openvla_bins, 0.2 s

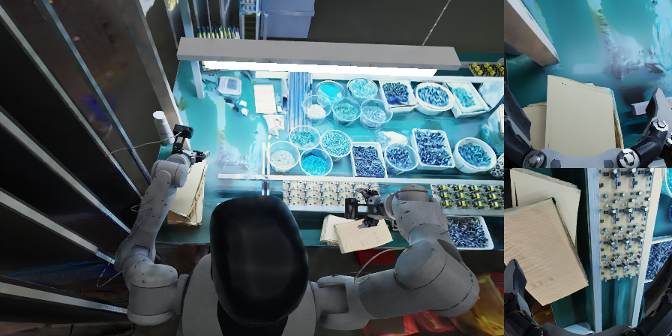R 383 147 1068, -32 17 93, 8 -98 20, 126. L -232 -74 1179, 14 -38 91, 98 17 -8, 126. Camera 1198, 2 -50 -87

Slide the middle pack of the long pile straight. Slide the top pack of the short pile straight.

137 137 114 121 135 130 255 128 128 128 128 128 128 255
